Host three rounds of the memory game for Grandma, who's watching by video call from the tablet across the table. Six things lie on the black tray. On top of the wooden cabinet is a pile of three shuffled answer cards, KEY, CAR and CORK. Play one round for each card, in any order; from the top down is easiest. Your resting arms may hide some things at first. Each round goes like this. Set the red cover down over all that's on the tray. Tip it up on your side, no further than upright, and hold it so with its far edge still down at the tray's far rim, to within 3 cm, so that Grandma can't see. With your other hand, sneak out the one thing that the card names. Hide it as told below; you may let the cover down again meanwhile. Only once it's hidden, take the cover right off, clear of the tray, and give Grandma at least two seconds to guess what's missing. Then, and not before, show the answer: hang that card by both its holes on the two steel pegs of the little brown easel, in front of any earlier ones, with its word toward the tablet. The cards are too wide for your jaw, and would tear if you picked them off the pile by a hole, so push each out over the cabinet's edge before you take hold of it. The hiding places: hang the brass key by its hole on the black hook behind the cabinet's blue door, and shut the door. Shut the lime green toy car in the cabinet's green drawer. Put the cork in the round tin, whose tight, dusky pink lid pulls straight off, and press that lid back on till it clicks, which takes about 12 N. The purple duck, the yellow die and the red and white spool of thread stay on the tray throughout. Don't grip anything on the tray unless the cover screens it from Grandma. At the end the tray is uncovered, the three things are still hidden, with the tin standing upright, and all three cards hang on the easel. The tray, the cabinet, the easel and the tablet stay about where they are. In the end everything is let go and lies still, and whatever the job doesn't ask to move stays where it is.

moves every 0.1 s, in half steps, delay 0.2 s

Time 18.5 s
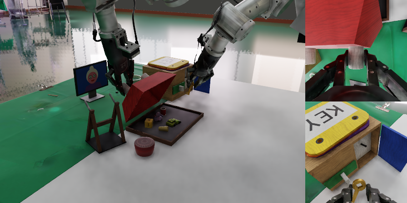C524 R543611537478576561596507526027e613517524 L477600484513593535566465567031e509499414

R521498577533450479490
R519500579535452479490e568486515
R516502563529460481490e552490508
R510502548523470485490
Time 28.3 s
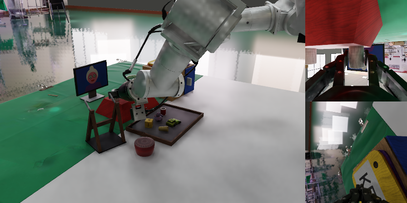C524 R523582566474554580498583444000e613532492 L461613502458540582589499546049e527521396

R477494517476544545500 L507480484502496496500
R477498515474544545500 L513460472502496496500
R481500513472544545500e449482514 L525458469504498494500
R483500515472544545500e455480526 L529466471
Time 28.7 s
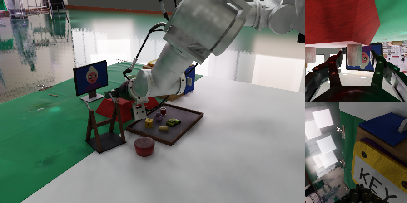C524 R521583569481561577453563438000e602530491 L462609499457540581588499547057e529522390

R481492519474542543500 L544486460e558518436
R483496517472544543500 L558500452500496500500e576524439
R484500511470544543500 L565510424
R484500511470544545500e477482529 L570508407498498500500
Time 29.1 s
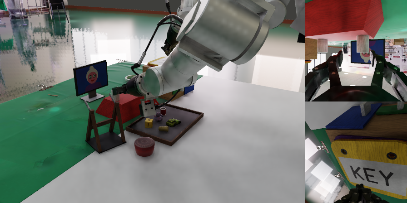C524 R518584572483571569419529450000e594527494 L473606493458540582589498546057e536523374

R484500511470546543500e479478539 L558506384
R485492521473544537500 L545502374
R481494517467546537500 L523502375
R484500511463548537500 L508502382498498504500
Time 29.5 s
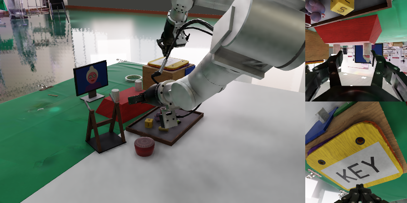C524 R515585573481579558403493477000e589523498 L487607473458540582589498546057e546521359

R482500509463546535500e476468545 L486504403
R482502507461546535500e486468552 L473508421
R487498520465546531500 L448510436
R483500513463548533500 L434512442
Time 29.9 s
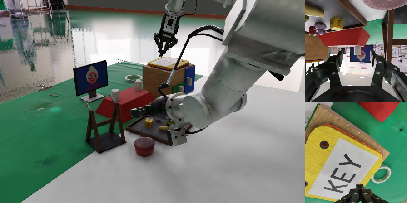C524 R512587574476588541407467516000e583518504 L488608453457540581588498548057e545514349

R484502507465542531500 L430514455
R486500507469538529500e509488532 L433516469500500502500
R492514504481524519500e515496527 L458506486
R500528510492510508500 L482500497
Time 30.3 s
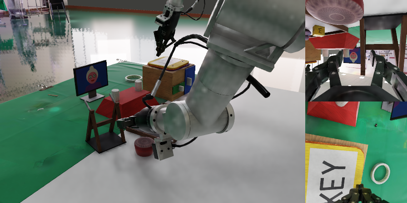C524 R508588574466590526427457553000e582514510 L476612444457540581588497548057e539512350

R500524498496504502500 L496498502
R502508500 L496498502
L496498502
L494498500
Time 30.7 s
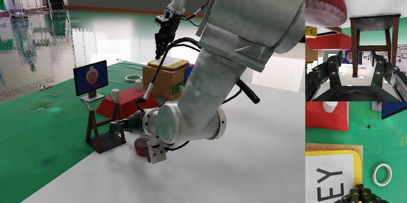C524 R508591575465590525431457558000e584514512 L474612443457540581588498547057e537512352

hold
hold
hold
hold
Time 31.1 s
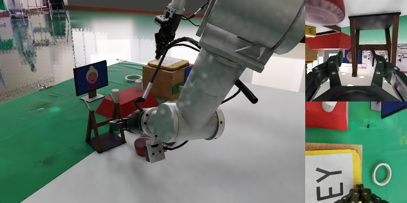C524 R508591575465590525431457558000e584514512 L473611443457540581588498548057e538513352

hold
hold
hold
R500504500
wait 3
R502514498
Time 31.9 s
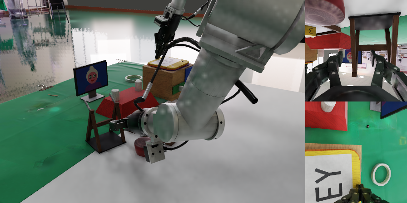C524 R508591575464590526431456558000e584514512 L473612443457540581588498548057e538513352

R502518498
R502512496
R506514494
R506512494
R508508492
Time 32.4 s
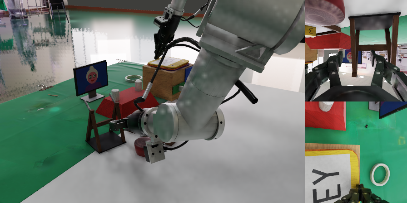C524 R507592576463589526432455558000e584514512 L473612443457540581588498548057e538513352

R508508492
R508506492
R508506492
R508506494
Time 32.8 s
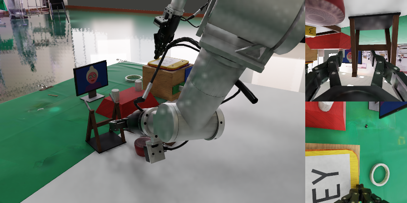C524 R507592576463589526432455558000e584514512 L473612443457540581588498548057e538513352

R500500500500500500500
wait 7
R502494498
R502486498
R486488511
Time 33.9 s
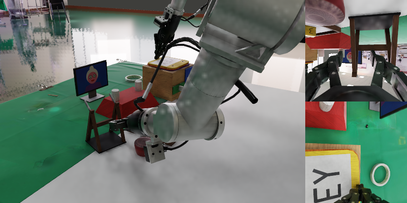C524 R507592575464590526432456558000e583513512 L473612443457540581588498548057e538513352

R471494523498500500500
R473502521
R485510517
R496510508e499486518
